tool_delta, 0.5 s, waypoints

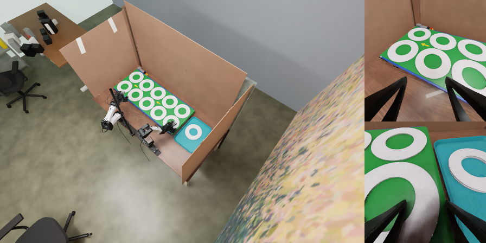R -96 1929 912, 54 67 51, 68 1 -73, 71. L -685 1789 1249, 22 54 81, 97 0 -26, 72. Camera 2001, 0 89 45, 100 0 0

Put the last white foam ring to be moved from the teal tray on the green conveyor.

R538483427503512497499 L500500500500500500501
